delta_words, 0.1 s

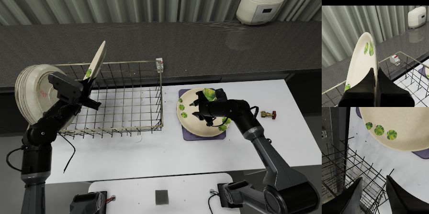R 142 647 335, -42 80 42, 35 57 -75, 35. L -228 442 331, 32 21 92, 88 29 -37, 3. Camera 865, 0 88 47, 100 0 0

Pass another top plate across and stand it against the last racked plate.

R right 24 down 42 near 10 tipnear 6 cw 4 tipright 5 open 1 L left 20 up 7 tipnear 2 ccw 1 tipright 10 close 3
